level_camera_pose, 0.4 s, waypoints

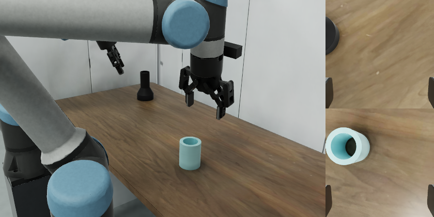R 105 289 739, 4 98 20, 74 11 -67, 85. L -171 320 1281, 40 91 10, 10 7 -99, 85. Camera 502, 0 36 93, 100 0 0
R526572435504598520574511433085 L457580570540591510510507401085

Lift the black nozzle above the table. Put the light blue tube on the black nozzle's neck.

R524585440498595530597509478085 L457595588559579517522505403085
